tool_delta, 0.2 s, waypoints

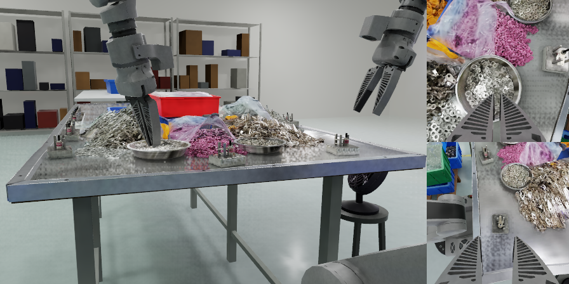R 381 73 908, -37 93 -7, -19 0 98, 69. L -139 145 838, 19 96 18, 64 2 -77, 12. Camera 187, 0 17 98, 100 0 0

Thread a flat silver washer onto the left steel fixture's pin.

R500499501500500500501 L505508507501507498502
